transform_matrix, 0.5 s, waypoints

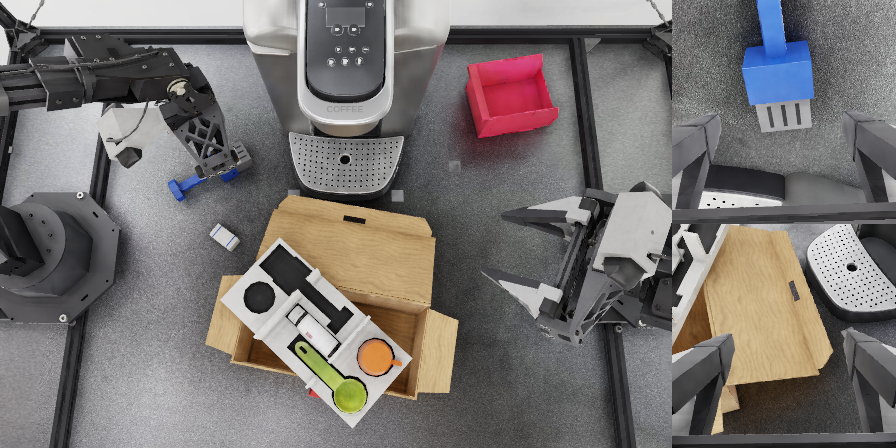R -32 -167 261, 37 78 -50, 90 -43 0, 61. L 163 206 79, 0 0 -100, 90 44 0, 69. Camera -165 1 815, 27 2 -96, 1 -100 -2
right matrix: 0.218 0.903 0.371 -0.032 0.451 -0.431 0.782 -0.167 0.865 -0.003 -0.501 0.261; gripper: 0.061
left matrix: -0.442 0.897 0.003 0.163 0.897 0.442 -0.002 0.206 -0.003 0.002 -1.000 0.079; gripper: 0.069

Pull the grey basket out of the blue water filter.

right matrix: 0.225 0.903 0.365 -0.052 0.447 -0.429 0.785 -0.107 0.866 -0.013 -0.500 0.250
left matrix: -0.442 0.897 0.002 0.162 0.897 0.442 -0.004 0.206 -0.005 0.000 -1.000 0.042; gripper: 0.070
